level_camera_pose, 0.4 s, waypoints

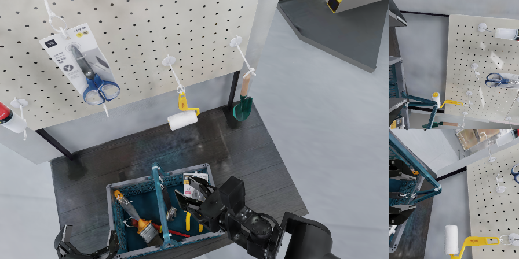R -22 705 160, -74 38 56, 67 25 70, 42. L -251 738 88, 10 -4 99, 99 -10 -10, 107. Camera 959, 0 91 41, 100 0 0
R495676290426538556567525570042 L437684272510496599599490490107

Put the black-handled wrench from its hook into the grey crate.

R500663291427535559567519572043
